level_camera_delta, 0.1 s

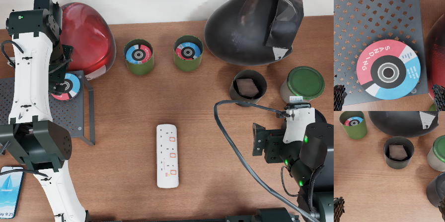R 247 617 195, -4 64 76, 100 0 5, 91. L -318 706 373, -21 98 2, 6 0 100, 91. Camera 909, -1 93 36, 100 1 0

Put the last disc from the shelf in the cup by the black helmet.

R500500500500500500501 L492506500500500497501
